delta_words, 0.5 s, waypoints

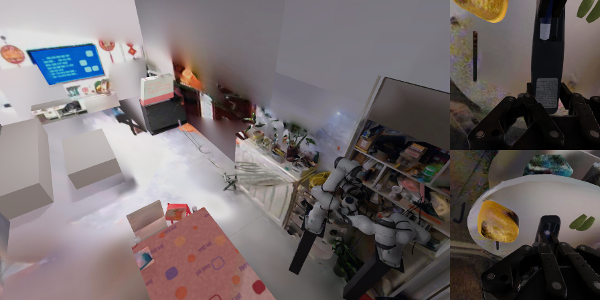R 1203 1769 1337, 34 85 39, -77 1 64, 9. L 1263 1793 1424, -2 100 2, -78 -3 62, 42. Camera 1805, 0 61 79, 100 0 0

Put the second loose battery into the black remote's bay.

R left 2 down 2 tipaway 1 close 9 L down 6 near 1 cw 1 close 40
